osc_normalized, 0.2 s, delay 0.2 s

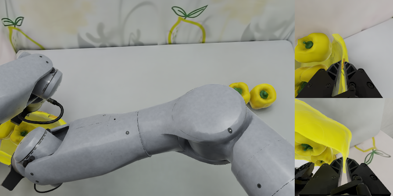R 269 371 108, 16 58 -80, -87 46 16, 2. L 432 386 51, 5 44 -90, 92 -37 -13, 4. Camera 86 51 833, 43 -2 -90, -5 -100 0

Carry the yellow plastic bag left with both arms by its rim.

[0.002, 0.003, 0.003, -0.001, -0.008, -0.003, 0.37, -0.001, 0.001, 0.004, -0.008, 0.004, 0.001, 0.36]
